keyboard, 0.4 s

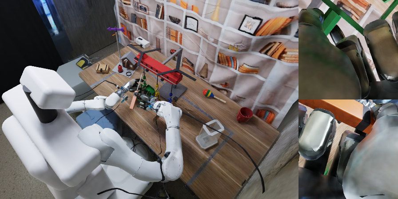R -90 953 763, -91 -4 41, -7 -96 -26, 13, tips -39 -150 239, -39 -172 240, -18 -139 143, 9 -133 147, 29 -139 138. L -31 1031 903, 96 26 1, 0 -1 100, 14, tips -11 162 229, -13 184 229, 1 151 133, 23 148 131, 42 154 122. Camera 1185, 0 80 60, 100 0 0

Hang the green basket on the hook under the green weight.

R> x13 L> a1 f1 z23 thumb 0 -1 0 index 0 1 0
